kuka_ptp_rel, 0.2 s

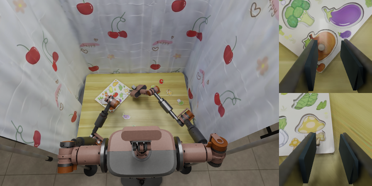R joints 146 -100 -134 -41 42 45 -16, 643 75 42, 51 52 -69, 72 -69 0, 27. L joints -104 -98 126 -110 10 112 -33, 484 241 80, 30 3 -95, 1 -100 -2, 26. Camera -122 6 1382, 48 0 -88, -2 -100 -1

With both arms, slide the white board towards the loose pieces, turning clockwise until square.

L: PTP_REL {A1 -5.99, A2 1.86, A3 4.57, A4 8.48, A5 -10.05, A6 -3.40, A7 5.10}
L: GRIP(25.8)
